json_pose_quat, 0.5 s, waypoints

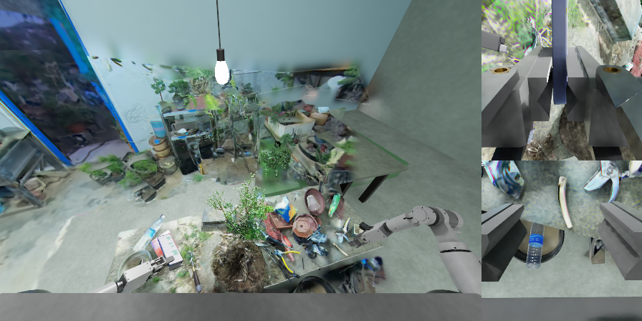R 428 -565 168, 16 9 -98, 50 -87 0, 52. L 343 323 147, 57 -46 -68, 42 -55 72, 8. Base. Camera 105 0 996, 73 0 -68, 0 -100 0
{"right": {"position": [0.428, -0.565, 0.168], "rotation": [0.021, -0.962, -0.258, -0.088], "gripper": 0.052}, "left": {"position": [0.343, 0.323, 0.147], "rotation": [0.344, 0.858, 0.327, 0.199], "gripper": 0.008}, "base": [0.000, 0.000, 0.000]}

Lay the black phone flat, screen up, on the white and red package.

{"right": {"rotation": [0.022, -0.962, -0.257, -0.089], "gripper": 0.051}, "left": {"position": [0.350, 0.343, 0.136], "rotation": [0.423, 0.763, 0.391, 0.293], "gripper": 0.000}, "base": [0.000, 0.000, 0.002]}
